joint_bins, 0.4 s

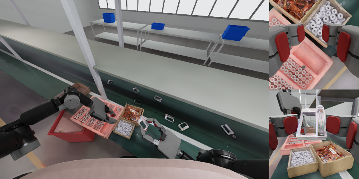R joints -85 95 -160 -15 -162 -106 6, 349 -68 236, 60 78 16, 79 -61 -2, 32. L joints -122 -75 146 -90 -46 74 18, 427 165 142, 7 -42 -91, -96 -29 6, 44. Torso joints 205. Base. Camera 80 1 881, 68 -1 -73, 0 -100 1

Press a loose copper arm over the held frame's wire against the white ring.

128 128 128 128 128 128 128 57 137 126 123 125 140 130 134 104 128 128 128 128
